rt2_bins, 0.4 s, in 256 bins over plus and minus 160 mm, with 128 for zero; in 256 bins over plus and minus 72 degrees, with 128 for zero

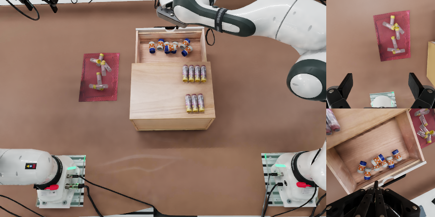R 599 -26 257, 8 5 -100, 45 89 8, 0. L 534 461 438, -7 2 -100, -14 -99 -1, 88. Camera -50 27 1046, 32 2 -95, -1 -100 -3

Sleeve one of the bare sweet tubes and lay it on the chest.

0 121 133 131 132 134 55 139 134 126 96 124 131 145 1
